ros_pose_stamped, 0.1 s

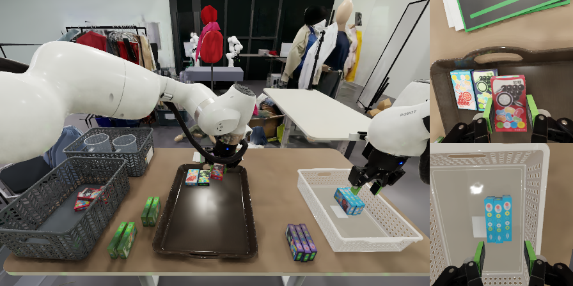R 431 -471 97, 8 1 -100, 2 -100 0, 58. L 581 -9 60, 18 20 -96, -3 -98 -21, 45. Camera -17 0 532, 86 0 -51, 1 -100 0
right_pose: {position: {x: 0.4306, y: -0.4715, z: 0.0969}, orientation: {x: -0.999, y: -0.010, z: -0.040, w: 0.002}}
right_gripper: {position: 0.0582}
left_pose: {position: {x: 0.5807, y: -0.0093, z: 0.0604}, orientation: {x: -0.991, y: 0.024, z: -0.087, w: 0.103}}
left_gripper: {position: 0.0446}

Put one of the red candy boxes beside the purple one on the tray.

right_gripper: {position: 0.0578}
left_pose: {position: {x: 0.5827, y: -0.0096, z: 0.0612}, orientation: {x: -0.990, y: 0.023, z: -0.089, w: 0.104}}
left_gripper: {position: 0.0442}
